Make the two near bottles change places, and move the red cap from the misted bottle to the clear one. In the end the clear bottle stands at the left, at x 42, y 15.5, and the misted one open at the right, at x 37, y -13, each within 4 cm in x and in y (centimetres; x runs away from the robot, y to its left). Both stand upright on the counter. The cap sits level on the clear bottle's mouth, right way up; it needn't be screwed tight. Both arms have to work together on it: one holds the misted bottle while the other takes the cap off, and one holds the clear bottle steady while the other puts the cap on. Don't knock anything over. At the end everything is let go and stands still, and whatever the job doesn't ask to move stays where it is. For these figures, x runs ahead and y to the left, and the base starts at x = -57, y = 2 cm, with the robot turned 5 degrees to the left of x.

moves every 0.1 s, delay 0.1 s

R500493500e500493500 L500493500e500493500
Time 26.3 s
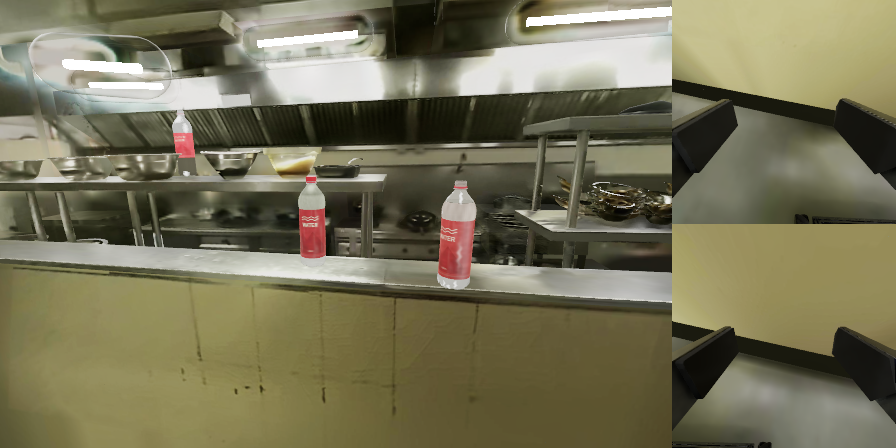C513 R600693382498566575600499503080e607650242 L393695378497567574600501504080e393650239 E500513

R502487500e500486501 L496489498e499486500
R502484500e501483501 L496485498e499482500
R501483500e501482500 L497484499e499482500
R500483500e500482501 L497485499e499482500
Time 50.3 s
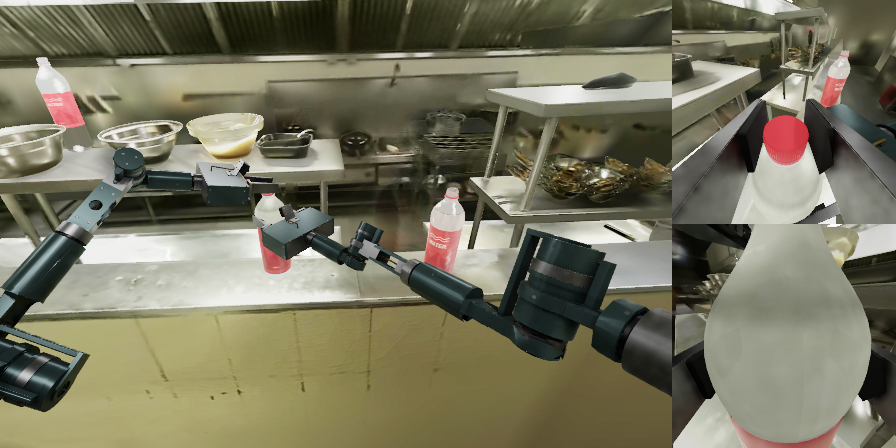C532 R459604431428500569569501572073e562579315 L465584430584526547548501412029e385598319 E500531

L499499501500482500490
L500501500500481500490
L500501500500481500490
L500501499500480500490
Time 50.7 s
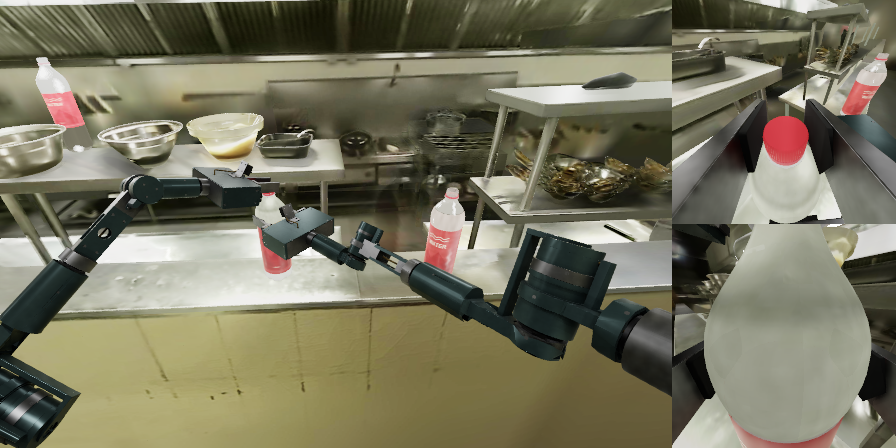C532 R459604431428499569569500572073e562579315 L465584431568527568570500429029e384607314 E500531

L500501499500480500490
L501500500500480500490
L501499500500480499490
L502499499500480499490
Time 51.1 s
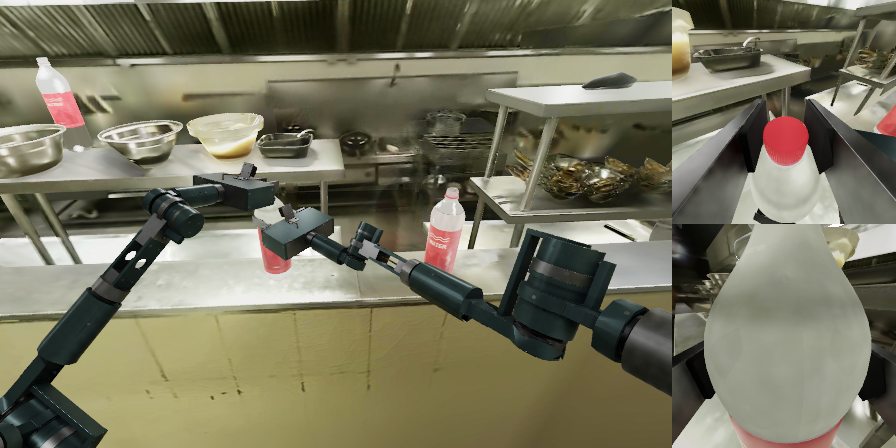C532 R459604431428499569569500572073e562579315 L463584432543527586590501455029e397616310 E500531

L502499499500480500490
L501499500500481500490
L501499500500480499490e522492504
L501499499500480499490e515485509
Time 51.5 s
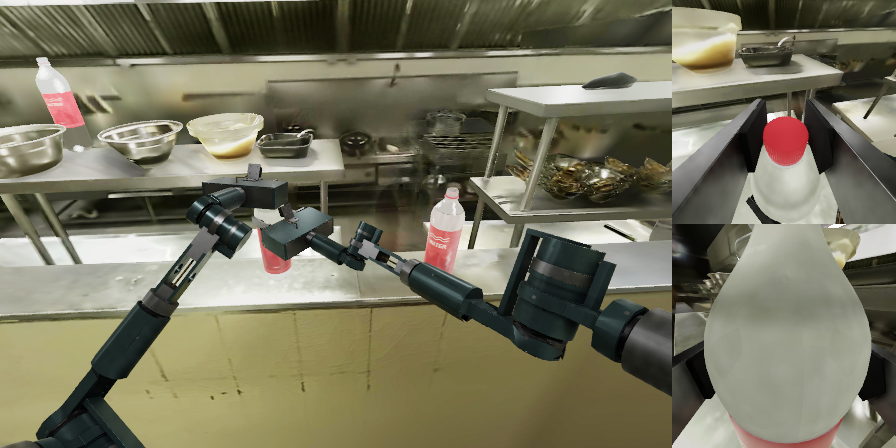C532 R459604430428499569569499572073e562579315 L462583431513527595599500487029e414619309 E500531

L501497500501480501490
L501497500500481500490
L501497499500482499490e516474513
L501498499500487500490e503475515
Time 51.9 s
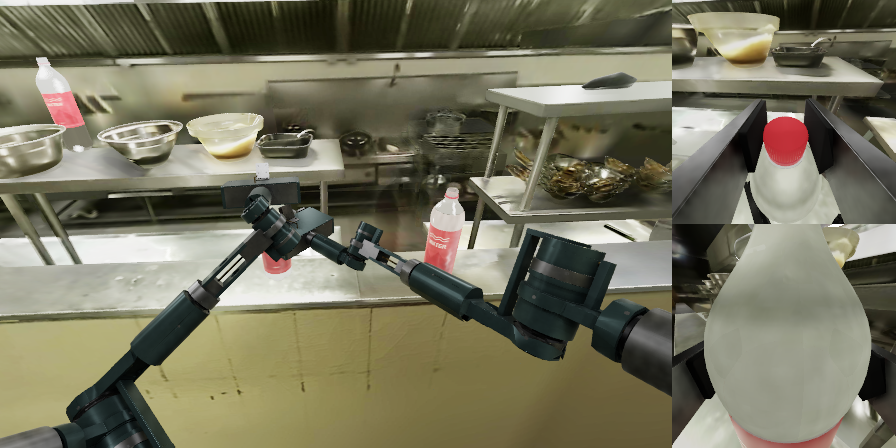C532 R459604430428499569569500572073e562579315 L461583431483527595598499518029e423612312 E500531

L501496500501493501490
L501497500501496500490
Le499495503
Le496497503
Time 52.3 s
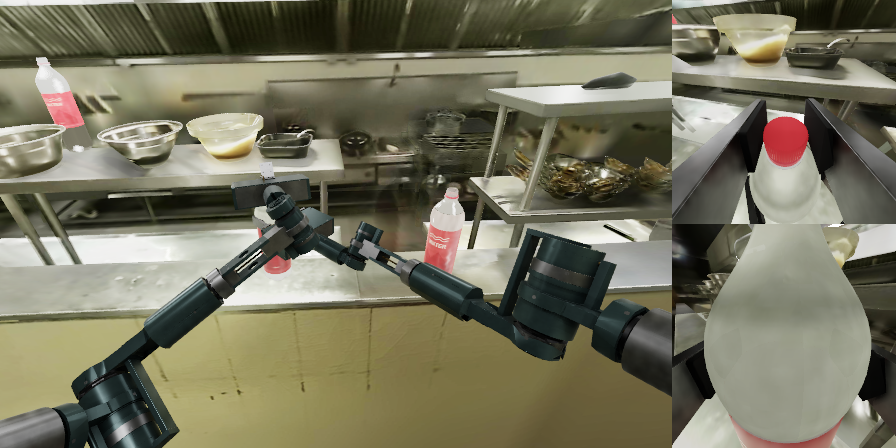C532 R459604430428499569569500572073e562579315 L460583431472527592596500529029e425606315 E500531

hold
hold
hold
L500496500
L499491501
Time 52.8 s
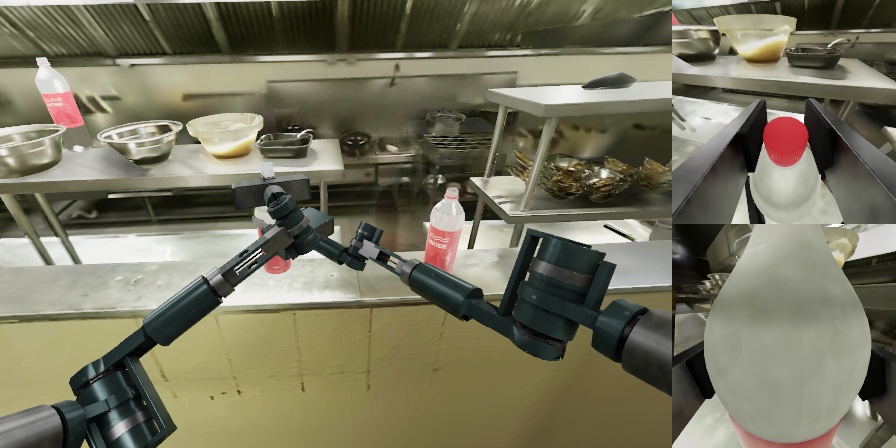C532 R459604430428499569569500572073e562579315 L460583431472526592596500529029e424604316 E500531

R500499500 L500480501e490480512
R500498500 L501472500e488473515
R503492500499501500490 L504469497501498501490
R505486500 L507474493500495500490
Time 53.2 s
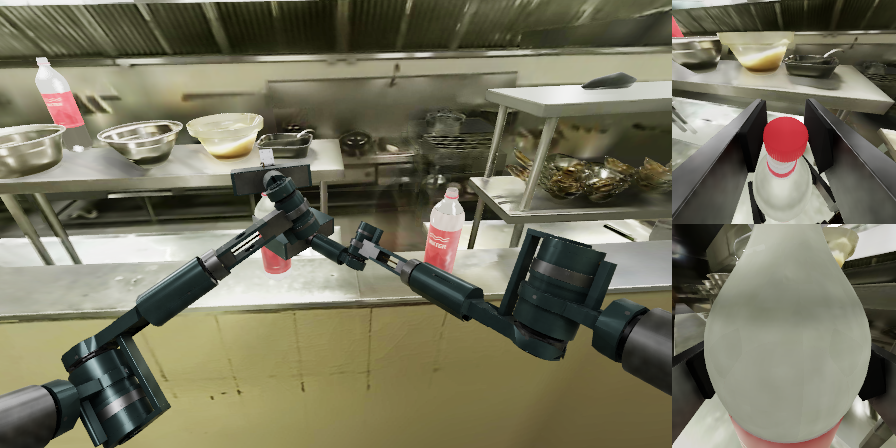C532 R459604430428500570570500572073e564581316 L461574431472527592596500529029e423597320 E500531

R520487499500505501490 L515484488500491500490
R532487498500510501490e548552502 L520492484501488500490e528469502
R545492498499513502490 L518496487500491500490e520472502
R554495498500516502490 L511495491501493501490
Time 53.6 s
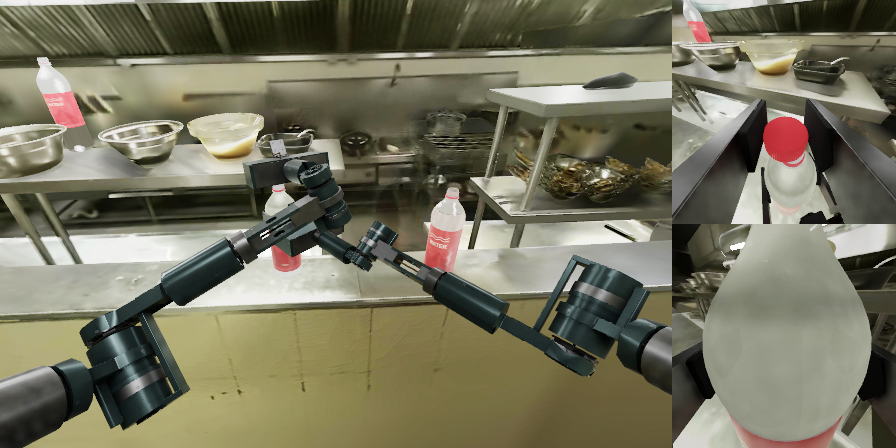C532 R469601430437502577577499563073e579594317 L467569426459527587591500542029e432587321 E500531

R555496496499516503490 L506498495500497500490
R554498495499515502490 L502498499
R553497494500515501490
R552497494500516501490
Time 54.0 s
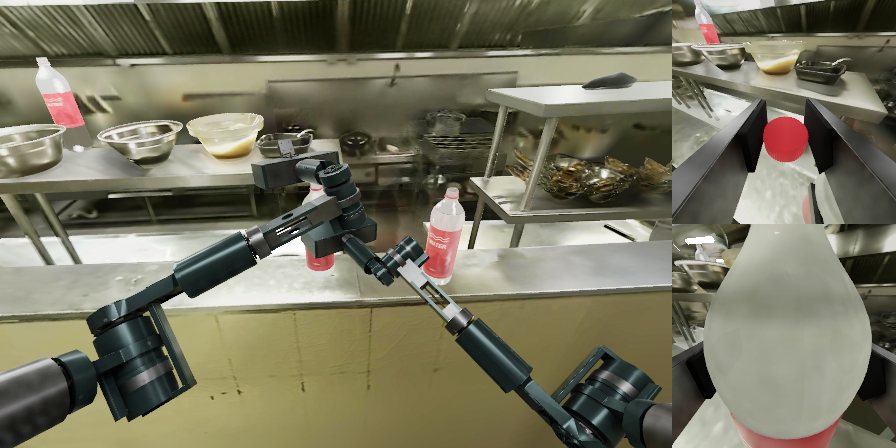C532 R493600428457502590590499543073e584619305 L470569424456527585589500546029e435583321 E500531

R552497494500516501490
R551496494500515501490
R551497494500514501490
R551497494500512501490
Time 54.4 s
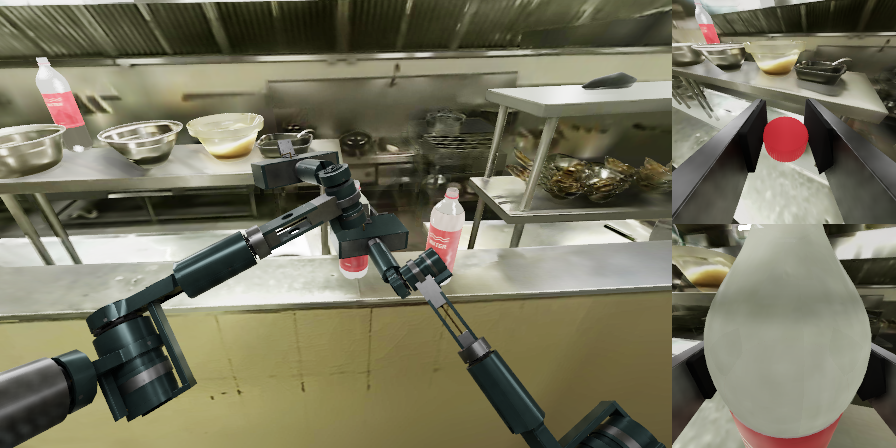C532 R516599426480502598598499520073e583629294 L469569424455527585589500546029e435583321 E500531

R547498494500509501490
R545500495501507500490
R536502496501504500490
R528504496
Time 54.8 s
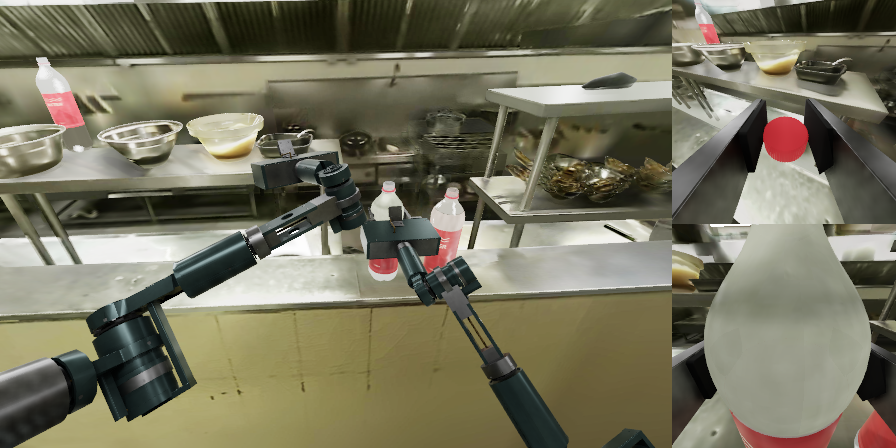C532 R535600424493502600600500507073e587635289 L469569424455527585589500546029e435583321 E500531

R518507497
R510509499
R503510499e497504493
R501510500e495504493
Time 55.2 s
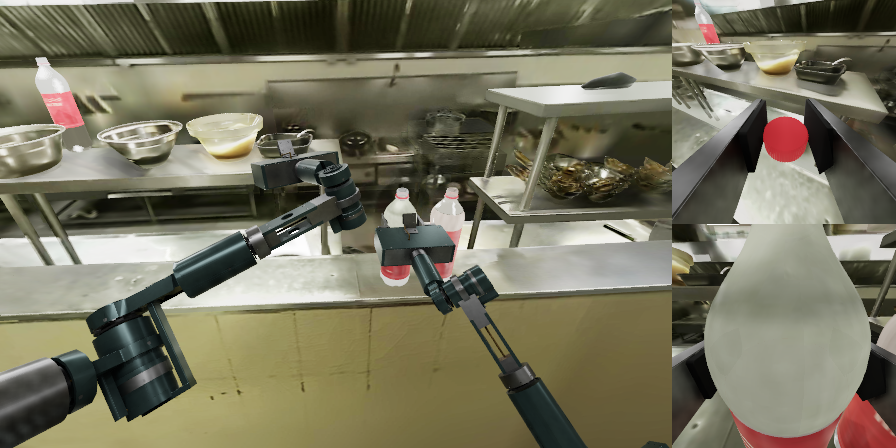C532 R542604423493501600600500507073e593637287 L469569424455527585589500546029e435583321 E500531

R500507500
R501505499
hold
hold
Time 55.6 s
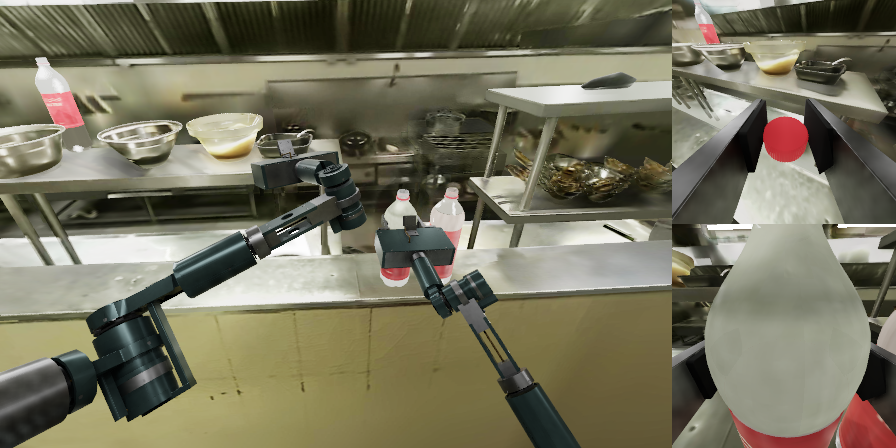C532 R542604423493500600600500507073e591638285 L469569424455527585589500546029e435583321 E500531

hold
hold
R500500500500501500514
R500500500500501500508
hold
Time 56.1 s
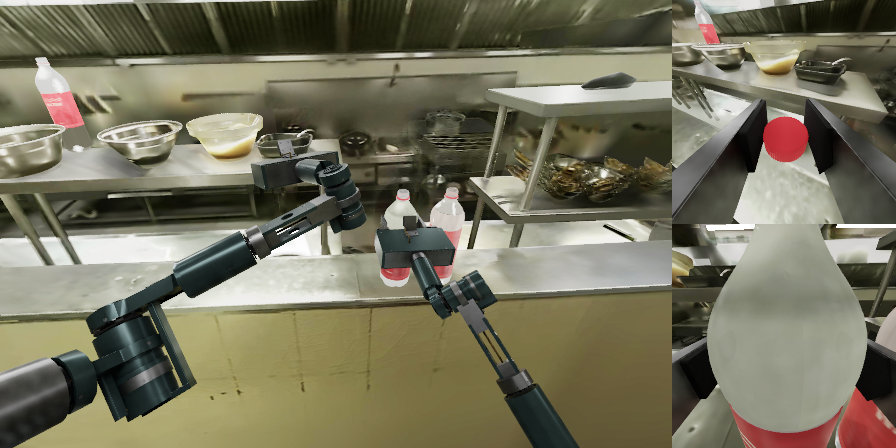C532 R542604423494499600600500506079e591638285 L469569424455527585589500546029e435583321 E500531

hold
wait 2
R500495500
R500490500
R500482498
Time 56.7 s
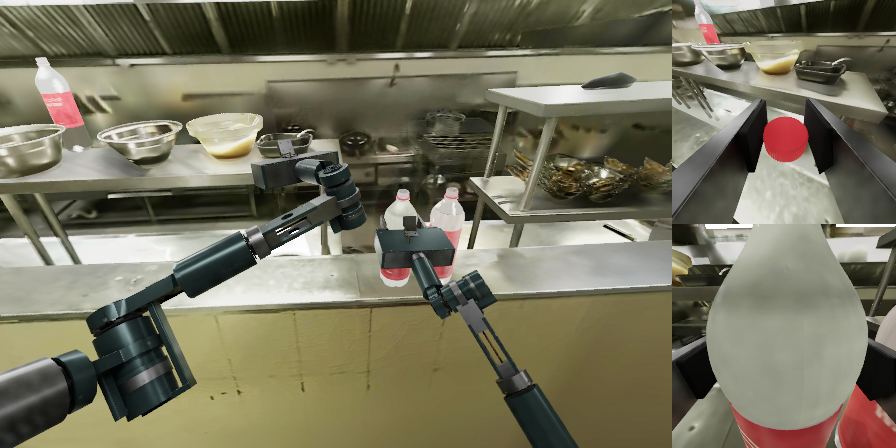C532 R542604423494500600600500506080e591638285 L469569424455527585589500546029e435583321 E500531

R500475496
R500478485
R501484475
R503493467500501500500
